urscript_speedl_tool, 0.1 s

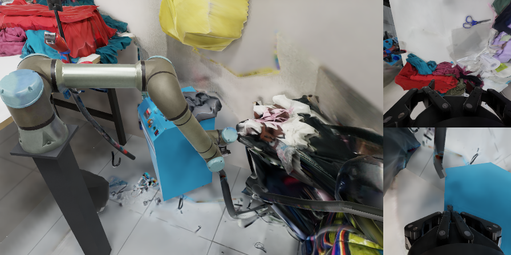R 108 1099 1142, -20 78 60, -95 0 -31, 0. L -1043 227 1158, 9 88 48, -99 1 16, 87. Camera 652, 0 65 76, 100 1 0

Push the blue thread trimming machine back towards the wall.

speedl(in_tool([-0.018, -0.012, 0.000, 0.00, 0.00, 0.00]), a=5) # right
rq_move(255) # right
speedl(in_tool([0.000, 0.000, 0.000, 0.00, 0.00, 0.00]), a=5) # left
rq_move(1) # left
